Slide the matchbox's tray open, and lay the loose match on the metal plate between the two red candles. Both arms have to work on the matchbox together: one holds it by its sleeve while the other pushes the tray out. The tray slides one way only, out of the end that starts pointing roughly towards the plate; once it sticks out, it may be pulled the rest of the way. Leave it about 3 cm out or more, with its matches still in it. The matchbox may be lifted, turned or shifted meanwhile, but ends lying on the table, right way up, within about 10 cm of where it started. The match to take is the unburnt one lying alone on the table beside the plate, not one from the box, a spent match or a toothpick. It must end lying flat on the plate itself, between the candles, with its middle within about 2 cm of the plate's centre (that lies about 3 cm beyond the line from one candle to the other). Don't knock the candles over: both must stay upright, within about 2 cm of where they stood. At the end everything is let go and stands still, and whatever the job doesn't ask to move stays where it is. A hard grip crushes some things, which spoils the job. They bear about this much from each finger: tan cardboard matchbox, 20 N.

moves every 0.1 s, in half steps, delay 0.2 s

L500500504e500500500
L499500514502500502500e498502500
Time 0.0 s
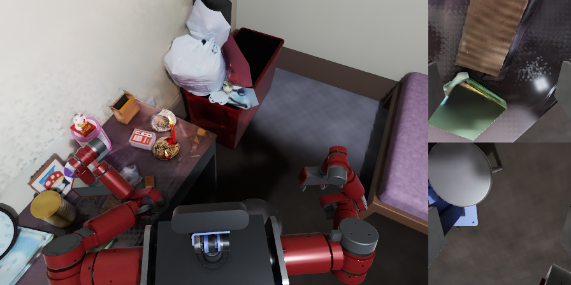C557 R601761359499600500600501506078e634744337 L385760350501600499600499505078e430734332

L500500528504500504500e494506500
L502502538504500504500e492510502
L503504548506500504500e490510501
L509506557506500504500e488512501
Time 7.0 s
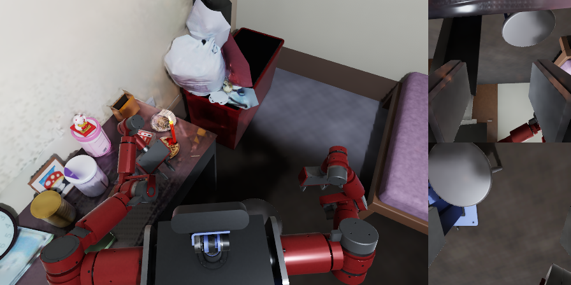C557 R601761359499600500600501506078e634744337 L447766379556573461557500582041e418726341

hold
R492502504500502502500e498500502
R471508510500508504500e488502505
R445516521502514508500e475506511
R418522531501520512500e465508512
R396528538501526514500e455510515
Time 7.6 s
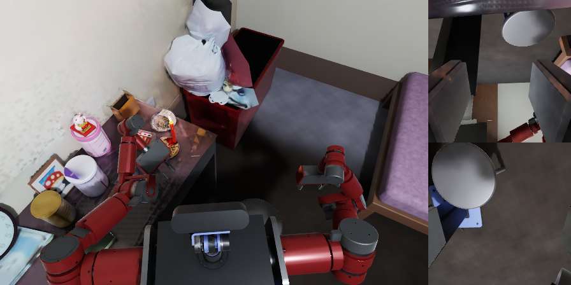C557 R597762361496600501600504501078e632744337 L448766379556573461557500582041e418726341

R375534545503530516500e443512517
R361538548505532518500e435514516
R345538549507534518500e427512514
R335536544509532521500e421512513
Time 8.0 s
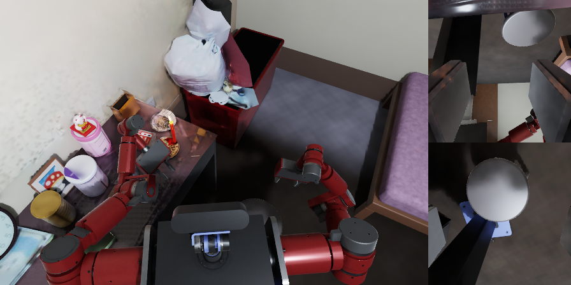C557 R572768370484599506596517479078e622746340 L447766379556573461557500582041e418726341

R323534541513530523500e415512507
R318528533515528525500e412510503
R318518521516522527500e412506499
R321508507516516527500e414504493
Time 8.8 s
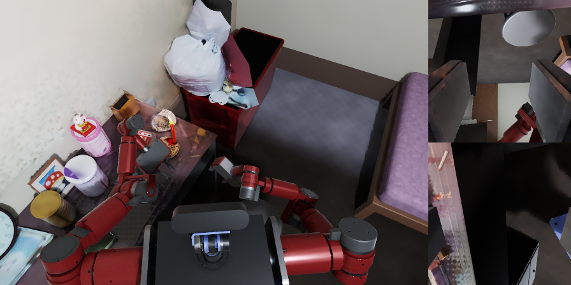C557 R497775383453580537566560455078e588750341 L447766379556573461557500582041e418726341

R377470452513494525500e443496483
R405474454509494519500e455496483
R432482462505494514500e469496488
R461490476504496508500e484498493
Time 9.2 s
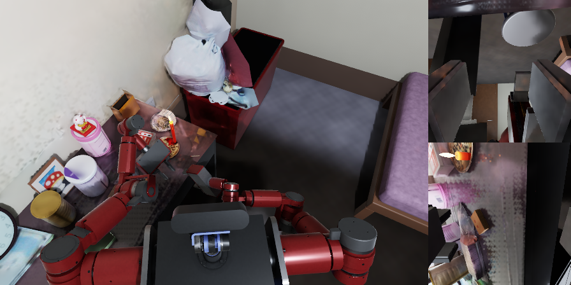C557 R468769375438565544553576463078e575749338 L447766379556573461557500582041e418726341

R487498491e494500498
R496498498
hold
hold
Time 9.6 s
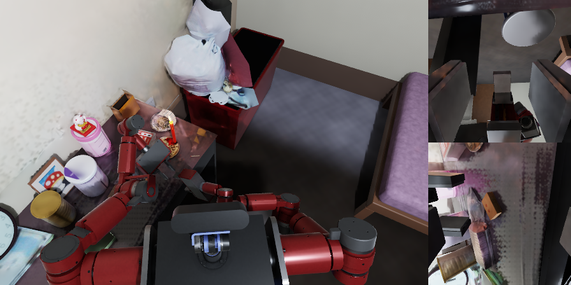C557 R461767371434561544550579466078e571749336 L447766379556573461557500582041e418726341

hold
L490506499506508504525
L478514499511518509525
L476516501513518509510
L476514501513518509500
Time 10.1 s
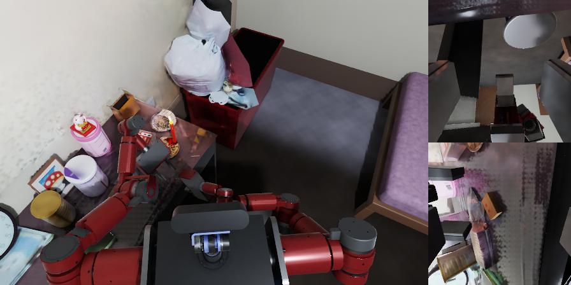C557 R461767371434561544550579466078e571749336 L446767379553575461561498579061e418726341

L476514501513518509500
L476514501513518511500
L476516499513518511500
L476516499513518509500e488526495
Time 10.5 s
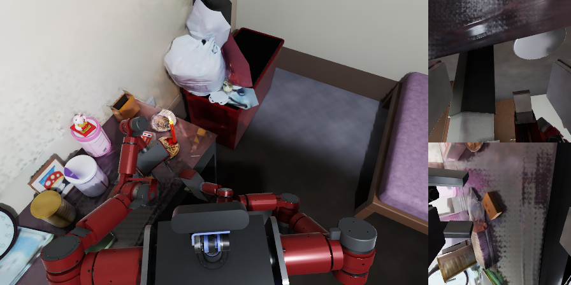C557 R461767371434561544550579466078e571749336 L441770380542583463572495569066e417728341

L478516501513518509500e484526495
L474516500513518509500
L474516500513520509500
L476516501513518509500
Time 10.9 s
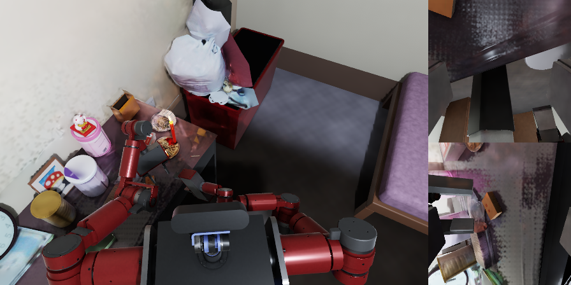C557 R461767371434561544550579466078e571749336 L435773380531589467582493558066e416733340

L478514499511516509500
L480514499511516509500
L482512501509514509500
L484510501508512506500
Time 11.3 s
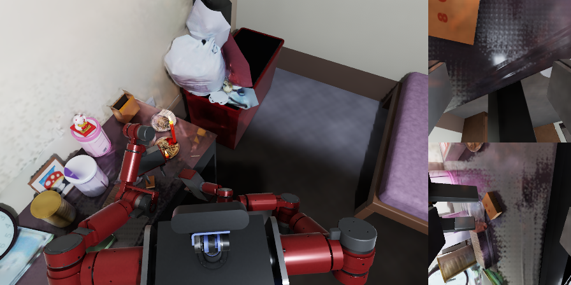C557 R461767371434561544550579466078e571749336 L430776380520594473589494545066e415737338

L484510501508512504500
L486510499508510504500
L488508499508508504500
L488508499506508504500
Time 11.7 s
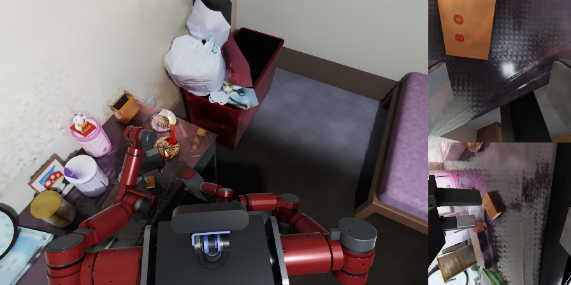C557 R461767371434561544550579466078e571749336 L427778380514596477593495536066e414741337

L488508499506508504500e484514497
L490506499506508504500e484512497
L492504500504506504500
L494504500504504502500
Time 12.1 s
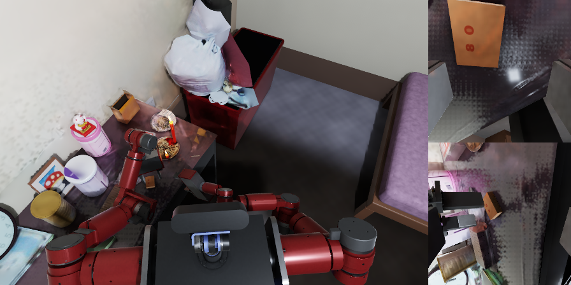C557 R461767371434561544550579466078e571749336 L425779380509598482595496530066e412744336

L492504500504504502500
L492504500502506502500
L494504500502504502500
L496504500504504502500
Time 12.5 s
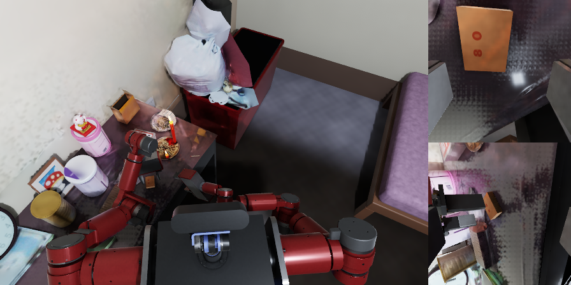C557 R461767371434561544550579466078e571749336 L423780380507598484597498526066e410746335

L496504500
L496504500502502502500
L496502500502504502500
L496502500502504500500
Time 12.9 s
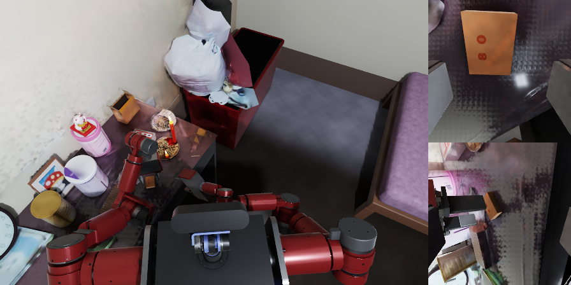C557 R461767371434561544550579466078e571749336 L422781380505599486597498523066e410747334

L494504502504502502500
L494504500504502502500
L496502500502504502500
L496502500
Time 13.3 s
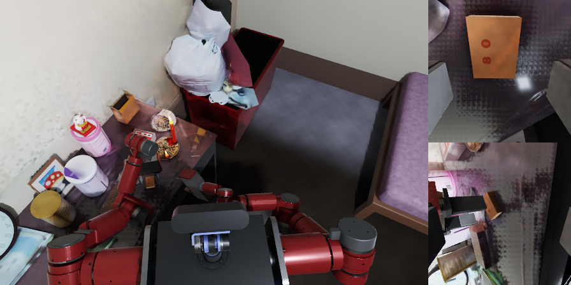C557 R461767371434561544550579466078e571749336 L421781380503599488598499521066e409748334

L496502500502504500500
L496504500
L496504500502502502500
hold
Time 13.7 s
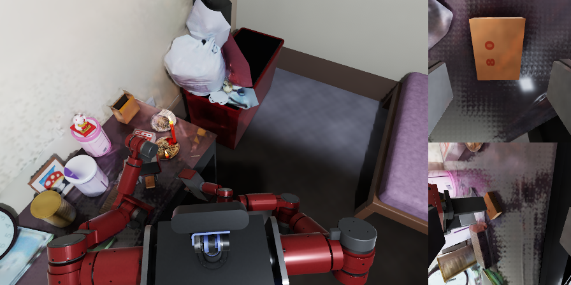C557 R461767371434561544550579466078e571749336 L420782380502599489598499518066e408749333

hold
hold
hold
L500508502500500500495
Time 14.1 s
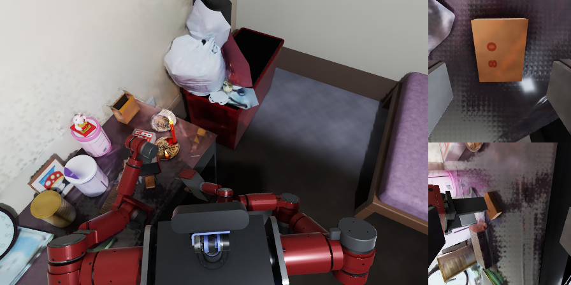C557 R461767371434561544550579466078e571749336 L420782380502599490599500517066e408749333

L500514502500500500495
L500516502500500500495
L500514502
L500514500
L500512500
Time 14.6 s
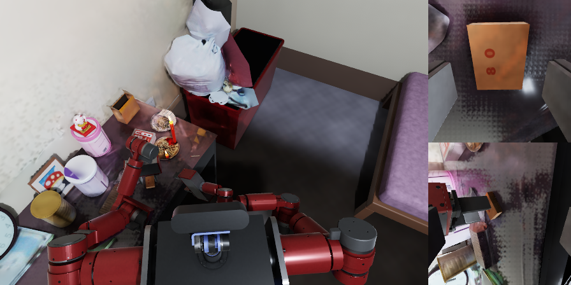C557 R461767371434561544550579466078e571749336 L420785381502599490599500517060e407750332

L498508500
L498506500500500500495
L500508500500500500495
L500510500
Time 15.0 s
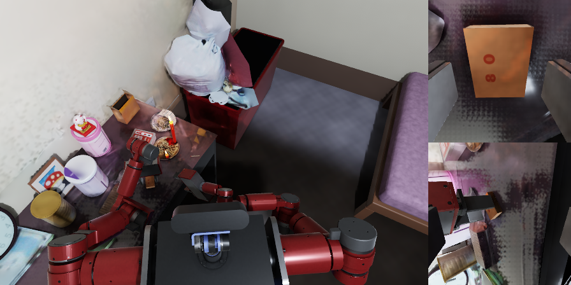C557 R461767371434561544550579466078e571749336 L420787381502599490599500517057e407751332

L500508500
L500506500
L500506500
L500506500
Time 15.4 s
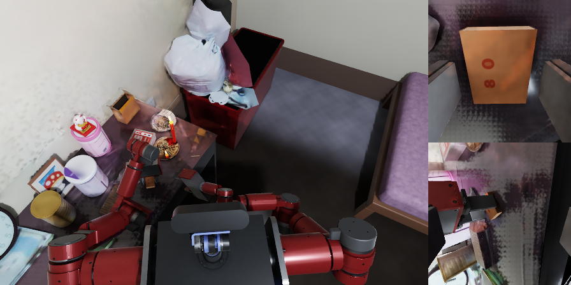C557 R461767371434561544550579466078e571749336 L420788381502599490599500517055e407752331

L500506500
L500506500
L500504500
L500502500
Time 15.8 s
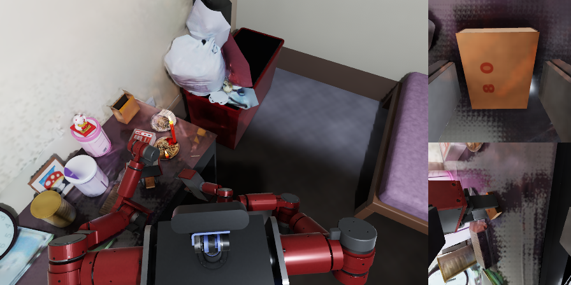C557 R461767371434561544550579466078e571749336 L420790381502599490599500517055e407752331

L498504500500500500495
L498504500500500500495
L500504498500500500495
L500506498
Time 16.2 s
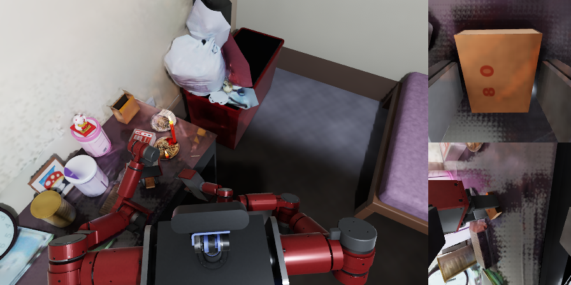C557 R461767371434561544550579466078e571749336 L420790381502599490599500517051e406752331

L500506500
L500504500
L500504500
L500502500500500500495
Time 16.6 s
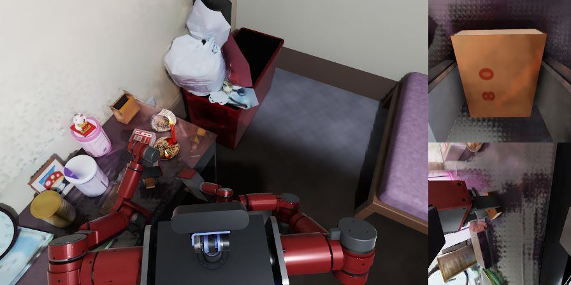C557 R461767371434561544550579466078e571749336 L420791381502599490599500517047e406753330

L500500500500500500495
L500500500500500500495
L500500500500500500495
hold
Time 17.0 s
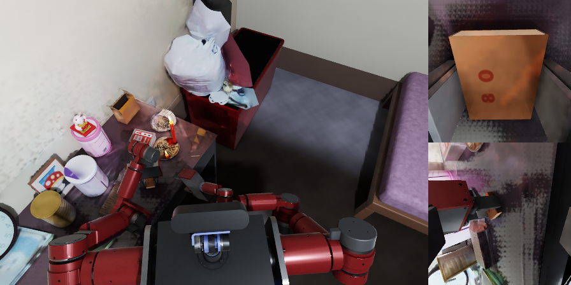C557 R461767371434561544550579466078e571749336 L420792381502599490599500517043e406753330

hold
hold
L500500500500500500508
hold
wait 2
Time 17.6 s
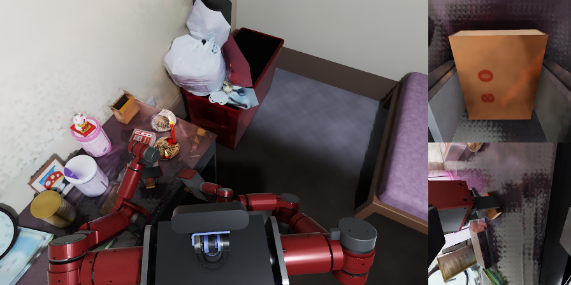C557 R461767371434561544550579466078e571749336 L420792381502599490599500517042e406753330

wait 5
L500498500
L500494500
L508472500496494498500
L516450499492488496500
L526456502487482491500
L532470502483476487500
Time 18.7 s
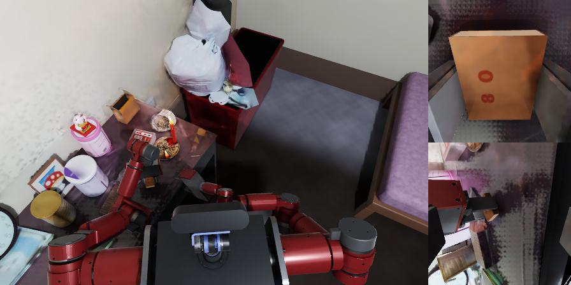C557 R461767371434561544550579466078e571749336 L421788381503599488598499521042e407751332

L534472500483474487500
L534474498481474487500
L534474500481474487500
L534472500481474489500
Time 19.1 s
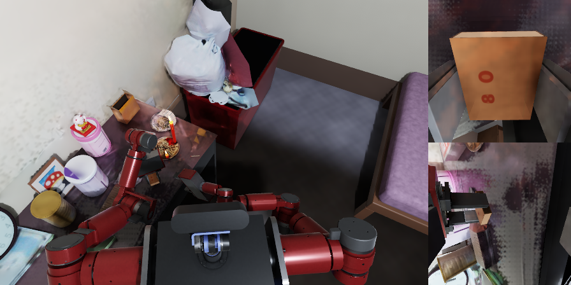C557 R461767371434561544550579466078e571749336 L427781380515596476592495539042e412742337

L534472500481476489500
L536472500483474487500
L534472498483474487500
L534474498481474487500
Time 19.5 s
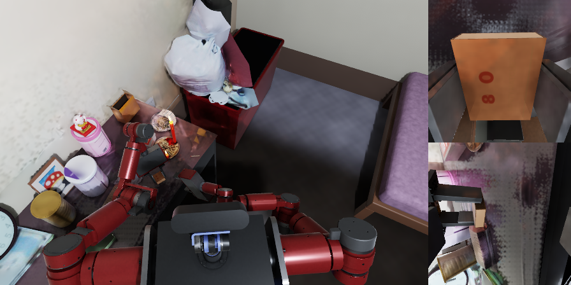C557 R461767371434561544550579466078e571749336 L435776380529590467582494557042e414734340

L534474500481474487500
L534472500481474487500
L534472500481474487500
L534474498481476487500
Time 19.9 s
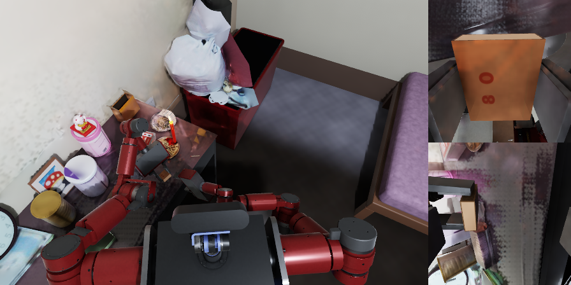C557 R461767371434561544550579466078e571749336 L442771380545581462568496573042e415730341

L520486499490486493500
L504496500
hold
hold
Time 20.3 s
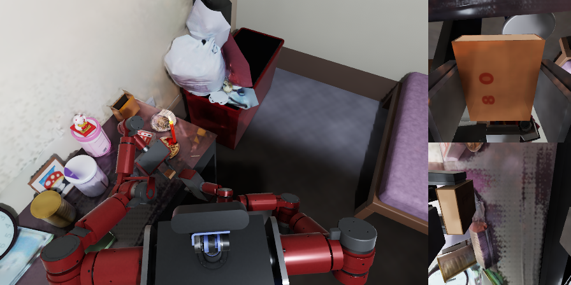C557 R461767371434561544550579466078e571749336 L447767380556573461557500582042e416728342

hold
R492508504
R484516507500502498500
R488512505
R486510505
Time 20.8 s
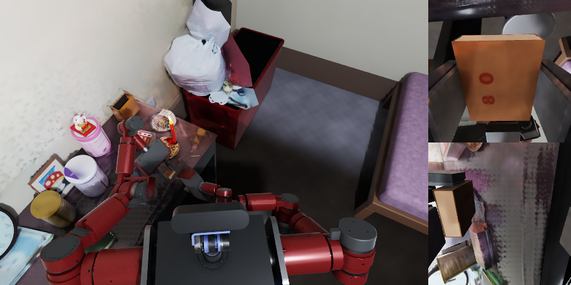C557 R460768371434561544550579465078e570748336 L447767380556573461557500582042e416728342

R483516511
R483518513
R483516511
R481516511
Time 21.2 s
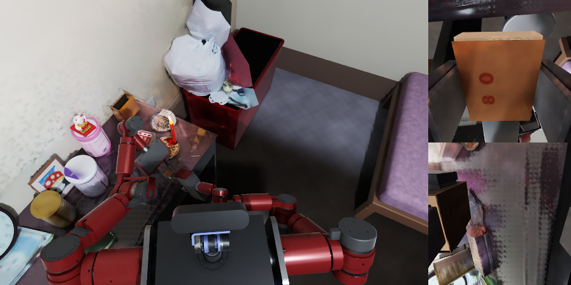C557 R456771373434561544550579465078e567747335 L447767380556573461557500582042e416728342

R481516513
R485514511
R492510506e489502489
R494506504
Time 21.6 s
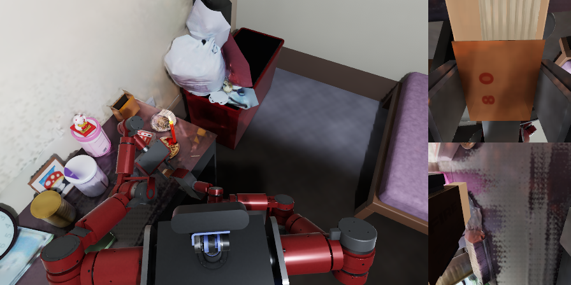C557 R452775376434561544550579465078e564747334 L447767380556573461557500582042e416728342

R498502500
R504496496
R531472480
R556450463
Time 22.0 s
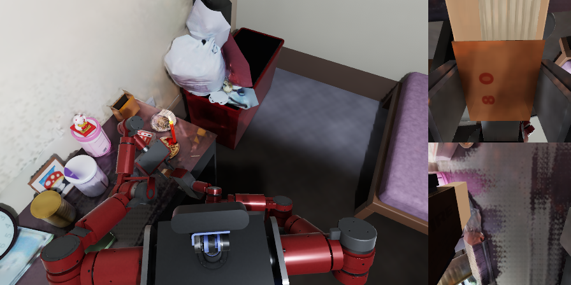C557 R452775376435561544550579465078e564747333 L447767380556573461557500582042e416728342

R546438475500496500500
R529432490500492500500
R512458501
R502488504
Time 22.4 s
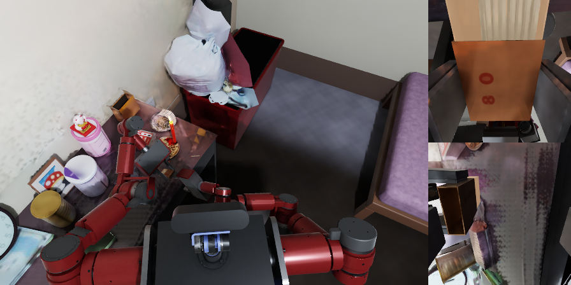C557 R460765371434562543552579466078e569748336 L447767380556573461557500582042e416728342

Re498506494
Re498508494
hold
hold
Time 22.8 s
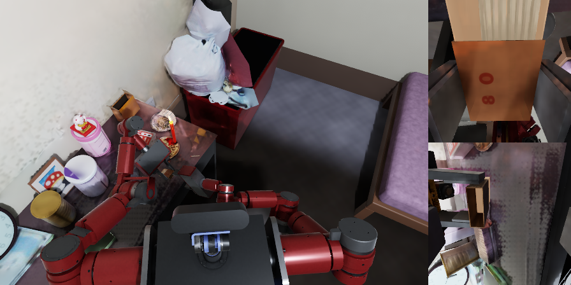C557 R461761371433561542552579467078e570747337 L447767380556573461557500582042e416728342

hold
L492508502504504502500e496504500
L469528508515512511500e492518496
L441550512529522522500e487538489
L425562513538534528500e485554483
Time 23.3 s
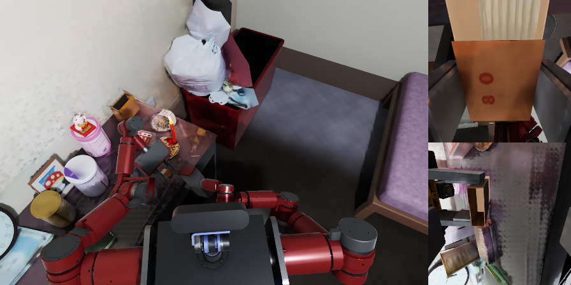C557 R461761371433561542552579467078e570747337 L445768380553576462560498580042e415729341

L421564509542546531500e483562477
L430558504540554532500e484564471
L446548499534556530500e484562469
L464536496528554526500e486554469
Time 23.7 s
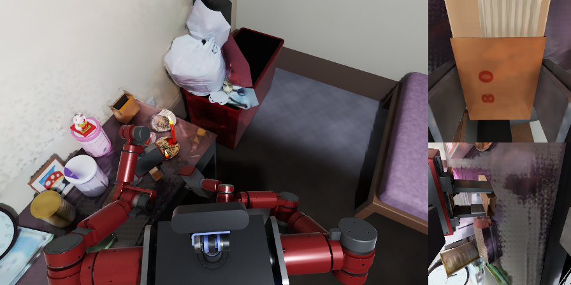C557 R461761371433561542552579467078e570747337 L430780383526594476582492557042e412740338

L478526493521546519500e490542473
L490514493511528511500e495526484
L498506496504510504500e498510494
hold
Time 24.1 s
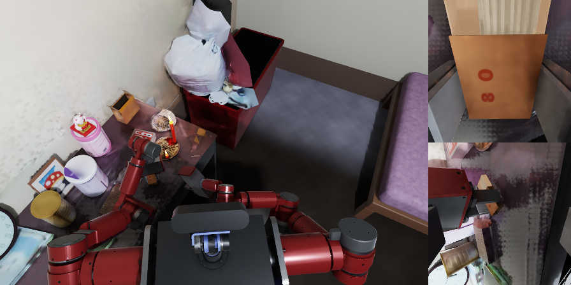C557 R461761371433561542552579467078e570747337 L423787382503600491597499523042e410750332

hold
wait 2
L500512500
L500524500496498500500
L498522498
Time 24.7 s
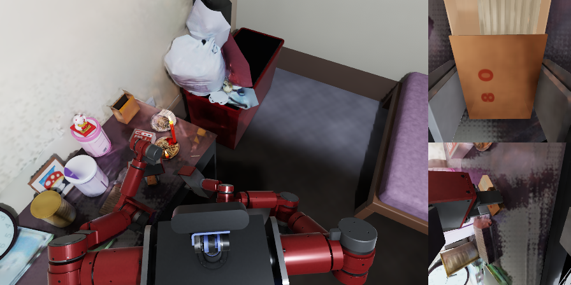C557 R461761371433561542552579467078e570747337 L423788382502600492598500520042e410751331

L498514500
L500508500
L500504500
L500502500500502500514
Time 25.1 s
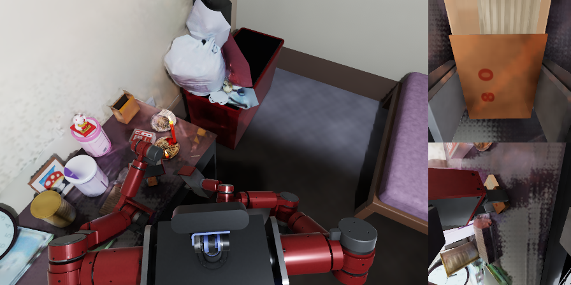C557 R461761371433561542552579467078e570747337 L423791382502599490598500521042e409752331

L500500500500502500512
hold
hold
hold
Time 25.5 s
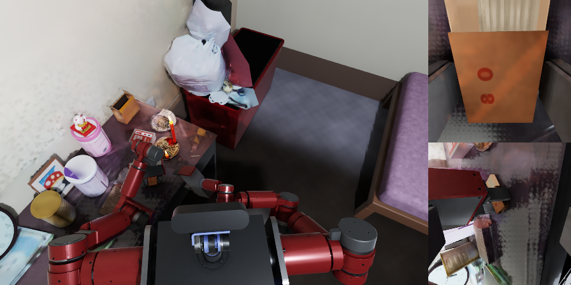C557 R461761371433561542552579467078e570747337 L423792382502599490598500521055e409752331

hold
L498470502
L494438504
L487434515502512500495
L478444525502524500495
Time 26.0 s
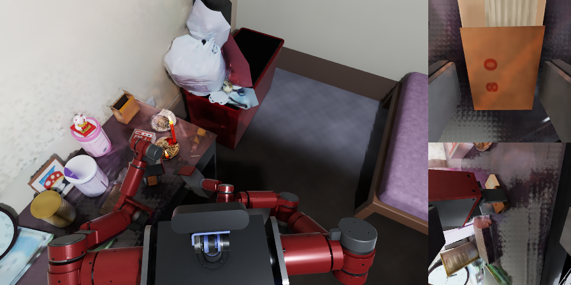C557 R461761371433561542552579467078e570747337 L422787382502599489598501520055e409750332

L470446526502526500495
L468444528502524500495
L481466517500512500495
L494490506500502500495
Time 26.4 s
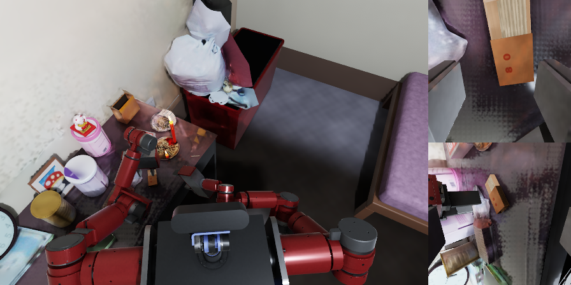C557 R461761371433561542552579467078e570747337 L418775386500599490600500503048e406742338

L500500500500500500495
L500500500500500500495
L500500500500500500495
L500500500500500500495
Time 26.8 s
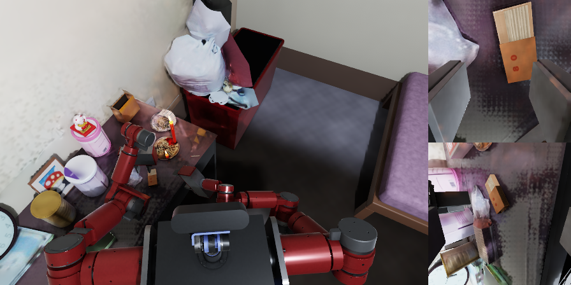C557 R461761371433561542552579467078e570747337 L416772388500599490600500500040e404739340

L500500500500500500495
L500500500500500500495
L500500500500500500495
L500500500500500500495
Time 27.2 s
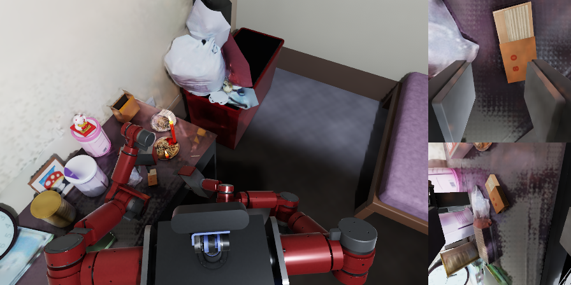C557 R461761371433561542552579467078e570747337 L416772388500599490600500500033e404739340

L500500500500500500495
L500500500500500500495
hold
hold
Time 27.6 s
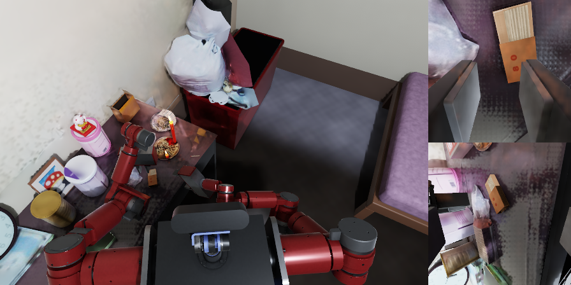C557 R461761371433561542552579467078e570747337 L416772388500599490600500500026e404739340

hold
L504500502500502498500e500500500
L513504509502510496500e500498502
L527510518504522492500e500496502
L541514524507532488500e502492504
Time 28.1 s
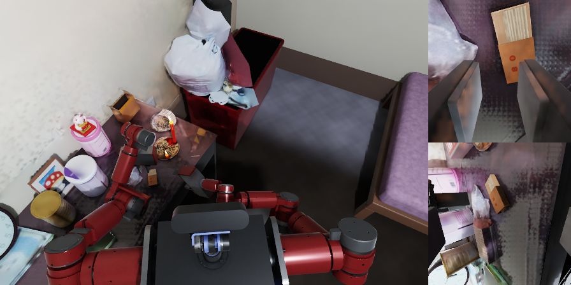C557 R461761371433561542552579467078e570747337 L417773388501600490600499498025e404739340

L550516529507538486500e502488506
L560518532507544484500e502484508
L570520534511548483500e502484508
L574522533513550481500e502486508
